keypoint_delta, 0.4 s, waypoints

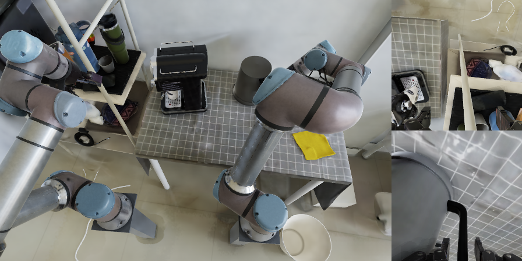R 312 892 705, -65 76 -11, 27 9 -96, 37. L -411 633 563, 3 90 43, -100 -1 9, 88. Camera 1030, -3 87 49, 100 3 0

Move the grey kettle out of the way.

R489506496501502496498501504
